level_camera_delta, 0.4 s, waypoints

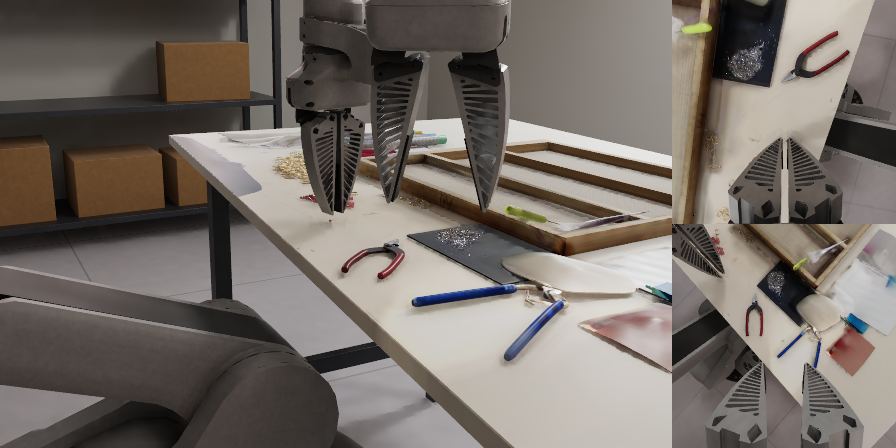R 83 138 592, 5 99 13, 93 0 -36, 67. L -3 224 882, -1 100 0, -78 0 -62, 8. Camera 249, 0 27 96, 100 0 0

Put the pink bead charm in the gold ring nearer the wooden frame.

R500500500500500500501 L496513497499500501502
